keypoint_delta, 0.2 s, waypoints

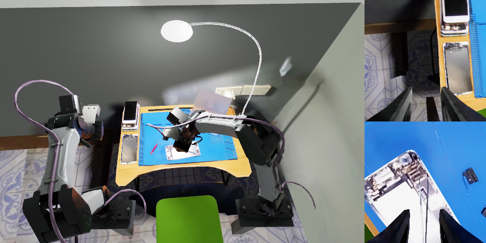R 14 861 444, -21 97 7, 34 1 94, 30. L -312 714 426, 2 89 45, 100 -2 1, 30. Camera 891, 2 83 56, 100 -3 0

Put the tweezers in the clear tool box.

R499507500499499496501499505 L500500500505500500496500500
